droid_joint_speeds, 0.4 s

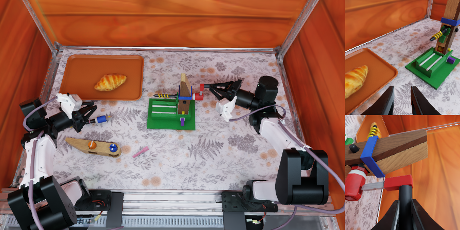R joints 2 79 41 21 -59 -94, 355 -158 241, 48 86 -15, 23 4 97, 14. L joints 25 61 33 -13 68 39, 288 269 211, 65 -72 -25, -74 -67 0, 16. Camera -146 5 957, 48 -2 -88, 0 -100 3

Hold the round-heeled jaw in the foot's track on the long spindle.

[-0.01, 0.04, 0.02, -0.01, -0.03, -0.01, 1.00, 0.00, 0.00, 0.00, 0.00, 0.00, 0.00, 0.82]
